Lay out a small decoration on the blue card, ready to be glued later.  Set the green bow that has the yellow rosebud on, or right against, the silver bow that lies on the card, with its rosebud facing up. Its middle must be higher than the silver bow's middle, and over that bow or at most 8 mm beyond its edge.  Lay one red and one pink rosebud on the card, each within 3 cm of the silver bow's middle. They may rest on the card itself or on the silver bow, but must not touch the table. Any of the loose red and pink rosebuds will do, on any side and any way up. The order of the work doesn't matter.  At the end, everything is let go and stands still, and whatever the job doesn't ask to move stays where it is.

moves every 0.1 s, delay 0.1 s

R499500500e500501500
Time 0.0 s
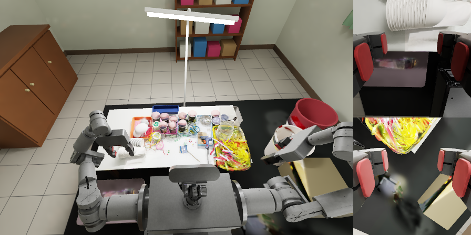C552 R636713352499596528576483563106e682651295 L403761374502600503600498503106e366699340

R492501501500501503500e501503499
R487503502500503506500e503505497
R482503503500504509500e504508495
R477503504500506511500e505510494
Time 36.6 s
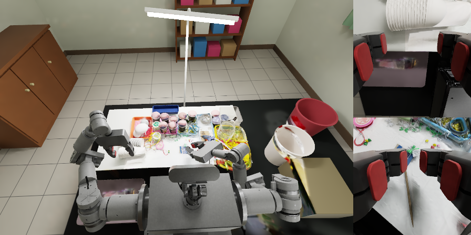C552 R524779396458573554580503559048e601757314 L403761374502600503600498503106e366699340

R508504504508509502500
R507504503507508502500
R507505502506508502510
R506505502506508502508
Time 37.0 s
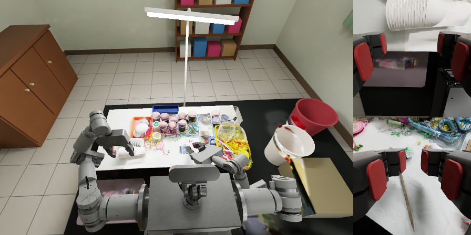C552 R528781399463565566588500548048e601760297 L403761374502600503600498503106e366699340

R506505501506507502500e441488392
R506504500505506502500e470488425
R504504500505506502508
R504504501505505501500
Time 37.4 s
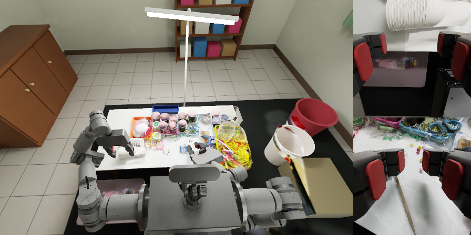C552 R529781400467557575592500540048e592759269 L403761374502600503600498503106e366699340

R503504501504505501500
R503504501503504501500
R503503501503504501512e508499489
R502502501503504500500
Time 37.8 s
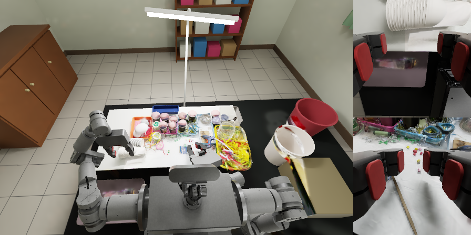C552 R530782400472553580594500534047e595758262 L403761374502600503600498503106e366699340

R502502501503502500500
R502502500502502501507
R501502500502502501510
R501502501502502500500
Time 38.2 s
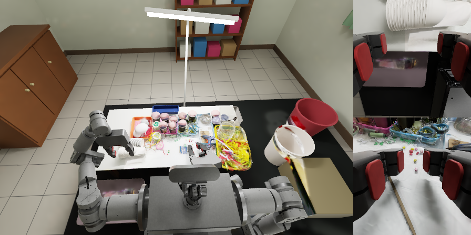C552 R531783400474550583595500530046e597757258 L403761374502600503600498503106e366699340

R501501501502503500500
R501501500502503501509
R501502500502502501509
R502502501502502500500
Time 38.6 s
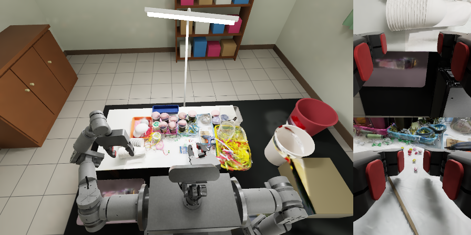C552 R531784401477547585596500527043e597756254 L403761374502600503600498503106e366699340

R502502501503502500500
R501502501503503501508
R501502500502503501500
R501502500502502500500
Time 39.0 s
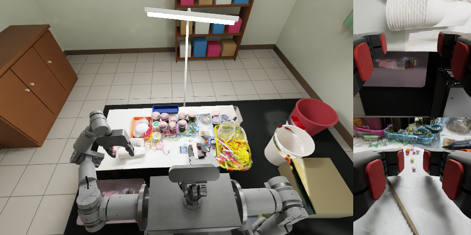C552 R532785401480544587597500523039e596754251 L403761374502600503600498503106e366699340

Re502501500
R500500500500500500512e503502503
hold
hold
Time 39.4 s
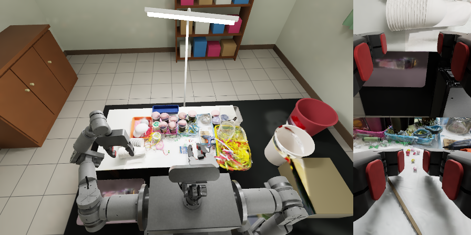C552 R532785401480543588598500522035e596754250 L403761374502600503600498503106e366699340

R500500500500500500506
R500500500500500500509
hold
hold
